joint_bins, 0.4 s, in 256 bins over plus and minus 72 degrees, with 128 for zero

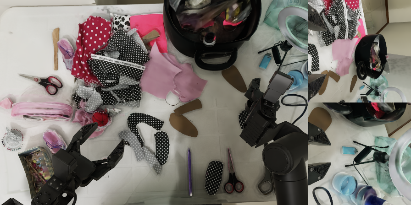R joints 14 -14 -8 -122 -55 48 -58, 410 -372 86, 57 -40 -72, -56 -83 3, 36. L joints 40 46 0 -147 35 32 -2, 314 107 192, 65 -59 -47, -62 -78 12, 84. Camera 224 0 1029, 18 -2 -98, -12 -99 0

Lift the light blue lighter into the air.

115 121 134 154 130 114 137 82 98 130 111 169 117 85 78 199
